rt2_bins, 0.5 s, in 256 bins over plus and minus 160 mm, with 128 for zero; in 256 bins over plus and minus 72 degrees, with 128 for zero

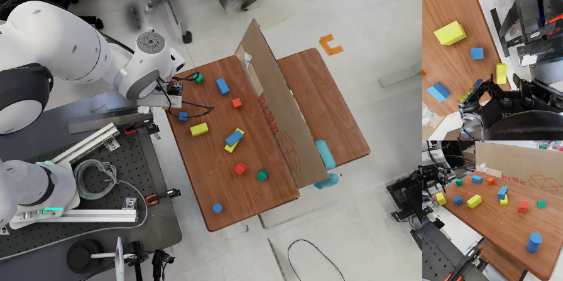R 423 213 50, -5 1 -100, -94 34 5, 58. Camera 447 -238 1029, 8 24 -97, 95 -31 0

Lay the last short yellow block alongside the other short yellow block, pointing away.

0 128 127 112 128 128 128 88
